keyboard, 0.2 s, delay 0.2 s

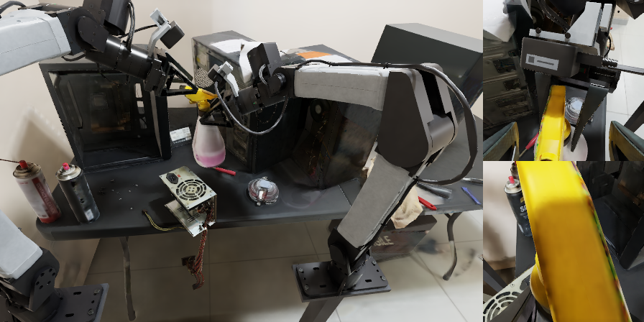R -65 300 551, -90 44 0, 2 4 100, 37. L -101 211 536, 86 43 29, 32 -1 -95, 63. Camera 566, 4 62 78, 100 -7 0

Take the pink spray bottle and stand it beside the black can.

R> r1 s1 x37 L> x1
